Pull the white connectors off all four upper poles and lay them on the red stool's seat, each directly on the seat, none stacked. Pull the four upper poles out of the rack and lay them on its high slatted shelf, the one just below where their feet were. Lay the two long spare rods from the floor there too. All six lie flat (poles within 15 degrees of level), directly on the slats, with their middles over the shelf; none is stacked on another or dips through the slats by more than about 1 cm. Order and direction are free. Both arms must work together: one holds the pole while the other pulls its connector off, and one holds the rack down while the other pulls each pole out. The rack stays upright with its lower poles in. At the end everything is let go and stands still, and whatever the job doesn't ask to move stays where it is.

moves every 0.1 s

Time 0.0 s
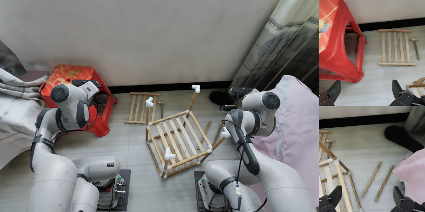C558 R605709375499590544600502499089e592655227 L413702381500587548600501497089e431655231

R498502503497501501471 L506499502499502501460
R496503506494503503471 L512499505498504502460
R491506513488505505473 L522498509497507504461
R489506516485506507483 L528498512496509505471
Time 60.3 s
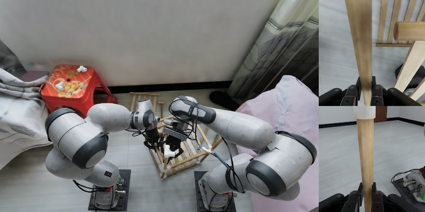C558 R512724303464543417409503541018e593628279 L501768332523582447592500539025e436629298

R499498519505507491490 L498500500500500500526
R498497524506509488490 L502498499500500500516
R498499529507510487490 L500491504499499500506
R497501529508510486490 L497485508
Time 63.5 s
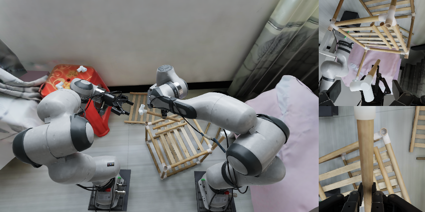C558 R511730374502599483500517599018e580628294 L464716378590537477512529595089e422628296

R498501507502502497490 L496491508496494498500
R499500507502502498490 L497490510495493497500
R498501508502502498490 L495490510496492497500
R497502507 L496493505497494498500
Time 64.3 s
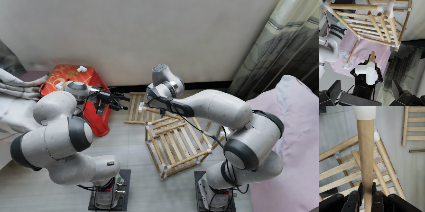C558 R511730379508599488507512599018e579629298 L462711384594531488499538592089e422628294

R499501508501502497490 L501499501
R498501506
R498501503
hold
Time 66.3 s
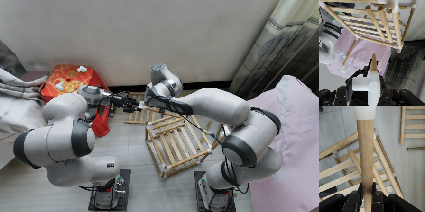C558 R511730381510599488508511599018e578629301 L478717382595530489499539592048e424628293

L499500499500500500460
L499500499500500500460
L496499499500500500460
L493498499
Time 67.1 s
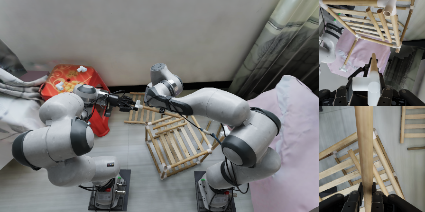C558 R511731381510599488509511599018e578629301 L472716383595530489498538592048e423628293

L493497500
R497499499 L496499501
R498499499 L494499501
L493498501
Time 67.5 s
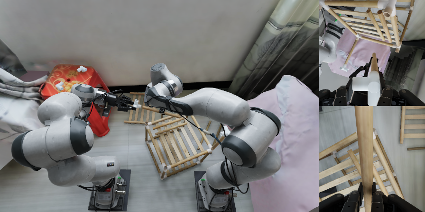C558 R511731381510599488508511599018e578629301 L469715383595530489499539592047e423628293

L493498501
L493498501
L494498501
L497499501
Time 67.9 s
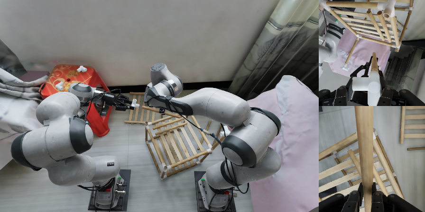C558 R510731381510599488508511599018e578629300 L467714383595530489499539592047e422628294

hold
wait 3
R504504497501499499490 L495500503500500502490
R508507495502497498490 L489499506500500504490
R515515492503493496490 L478498511500499507490
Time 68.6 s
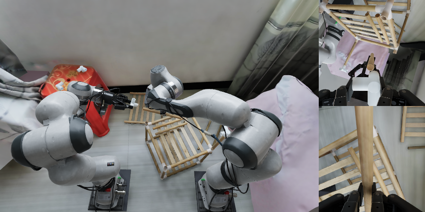C558 R513732379513599490505509599018e578629299 L464714385593534489497538592047e422628294

R519519490503491495490 L472498513500499509490
R521522489504491494490 L469497515500499510490
R521521489504490494490 L470497515499499510490
R521521488504490494490 L470497515500498510490
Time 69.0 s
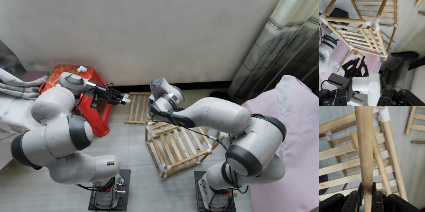C558 R521741374523597497492505599018e579628293 L451713392588548491489537592047e422628295

R522521489504490494490 L470497514500499510490
R521520490504490495490 L470497514500499510490
R519520490504491495490 L470498515499499510490
R516518492503492496490 L470498515499498510490
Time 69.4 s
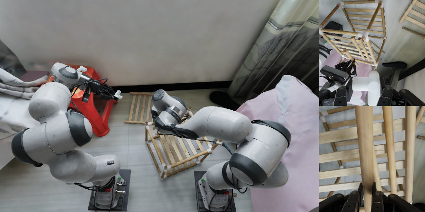C558 R529749369531595505478502598018e580628288 L439712398579560493482535592047e421628298

R515518493503492496490 L470497515500499511490
R513516495502493496490 L469496515500499511490
R511516494502494497490 L469497515500498510490
R507515496502495498490 L469497515500498510490
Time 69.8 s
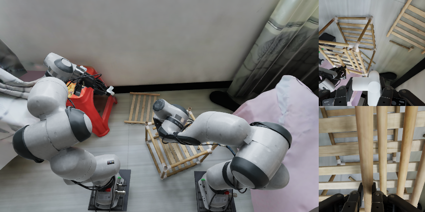C558 R534756366535593510469501595018e580628286 L426710405569572495475531592047e420628302

R507516497502495498490 L470497514500499510490
R506515498502496498490 L470496515500499510490
R503514499 L469497515499498510490
R502513500501498499490 L469497514499498511490
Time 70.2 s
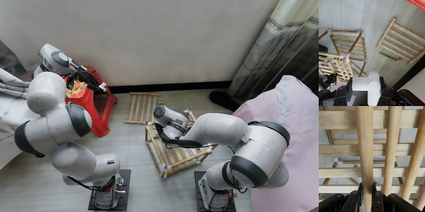C558 R536762365536592514465500593018e580628288 L413709412557582496468526591047e418629306

R502512500 L470496515500499511490
R502512500 L470496515500498510490
R501511500 L469497515500498510490
R501510501500499500490 L469497515500499510490
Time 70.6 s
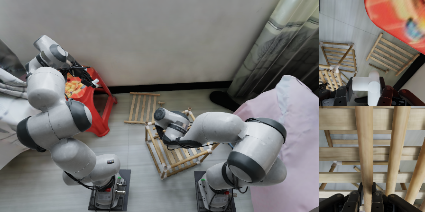C558 R537766365537592514464500593018e579628291 L400707418544590498462520590047e417630311

R500509500 L470496515500498511490
R500506501500499500514 L469497515500498511490
R500503501500499500513 L469497514500498511490
R500503500500500500513 L470497514500498510490
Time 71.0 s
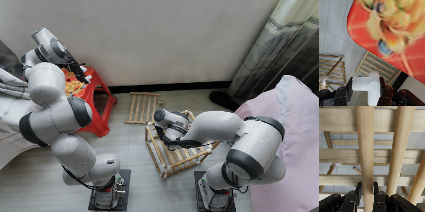C558 R537768365537592515463500593028e578629292 L387706425529596499457513589047e415632316

R500502500500500500505 L471496515500499510490
L473497513500499509490
L475498512500498509490
L477500511500498508490
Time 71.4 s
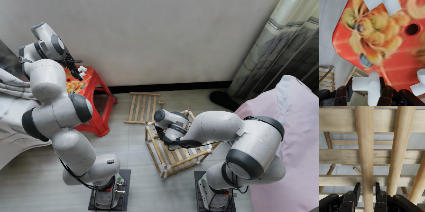C558 R537768365537592515463500593030e578629292 L376705430516599500454507589047e414634321

L479501510500499508490
L482503509499499507490
L484505508500499506490
L487507507500499505490
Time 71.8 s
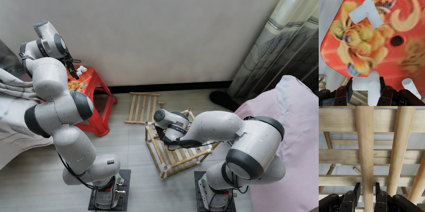C558 R537768365537592515463500593030e578629292 L369707434506600500452503588047e413636325

L488509505500499505490
L492510504500499504490
L495510503
L497506501
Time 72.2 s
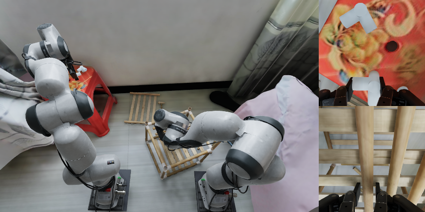C558 R537768365537592515463500593030e578629292 L366711436502600500451501587047e413636326

L497505500
L498505501500500501490
L498507501
L498507501
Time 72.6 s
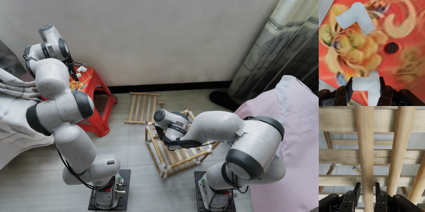C558 R537768365537592515463500593030e578629292 L365714436501600500451501587047e413637327

L498506500
L498504500
L499502501500500501518
L500501501500500501518
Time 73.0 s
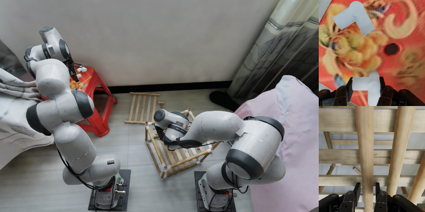C558 R537768365537592515463500593030e578629292 L365715436500600500451501587051e413637327

L500500500500500501518
L499500500501500500511
hold
hold
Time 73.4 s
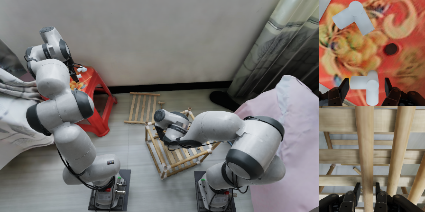C558 R537768365537592515463500593030e578629292 L365715436500600500451500587065e413637327

hold
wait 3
R501493500500500499500 L501491500
R502484499 L501482499
R507469494502502494500 L508472497498502499500
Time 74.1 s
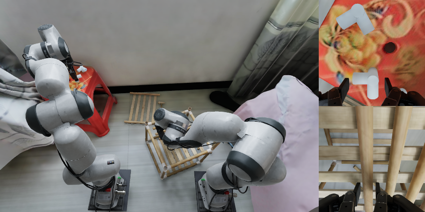C558 R538764365539591515463500593030e579628290 L366710436501600501452500588065e414636326

R512459489503503490500 L515469495498504499500
R516465483504504487500 L525480494497506498500
R519475482504504486500 L530493491497507497500
R522483481504504485500 L531504491497507497500
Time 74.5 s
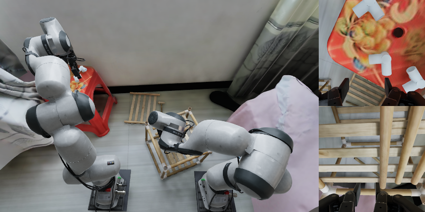C558 R545752358556581517468502595030e580629280 L377704433504600496461505592065e416635323

R521482481505504485500 L532506492498507497500
R522481480505504485530 L532507491497507497500
R522482479505504485530 L531507491497507497500
R521483480504504486528 L531508492497506497480
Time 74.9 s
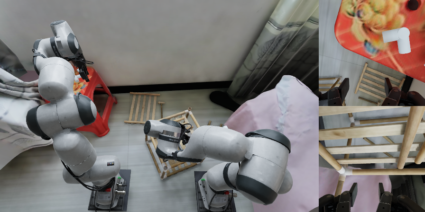C558 R555745350574565518474503597046e579629279 L390707429508599492471510595064e418633320

R521484482504504486519 L532507491498506497480
R519486483504504487510 L531507490498507497484
R517488484504504488500 L531508491498507497495
R516488486503503490500 L531509492498506497500
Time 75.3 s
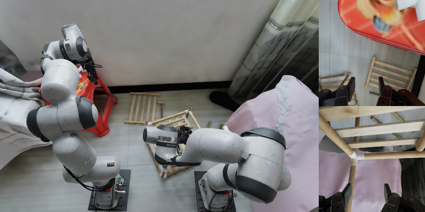C558 R563740343585550516480502598061e578629280 L404710425511599487482514597045e420632317

R515489487503503491500 L531508492498506497500
R514490488503502491500 L531507491498506497500
R513491488503502491500 L530507491498506498500
R512492490503502492500 L531508491498507498500
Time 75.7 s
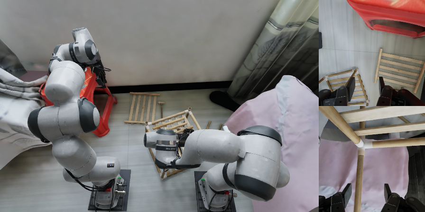C558 R569737338591538515484501599061e577629281 L418713421513598483492518598046e423631315

R511492491502502493500 L531508491498507497500
R510493492502502494500 L531508491498506497500
R510494493502502494500 L530508491498506497500
R509494494502502494500 L531508491498507498500
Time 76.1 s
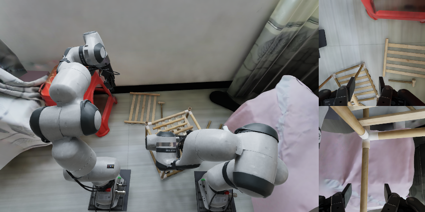C558 R573735336595529513486500599061e576629283 L431717417516596478503521598046e424631314

R508495494502502495500 L531508492498506497500
R507495495502501496500 L531508492499506497500
R507494495501501495500 L530508492499506497500
R504496496501501497500 L530508491499506498500
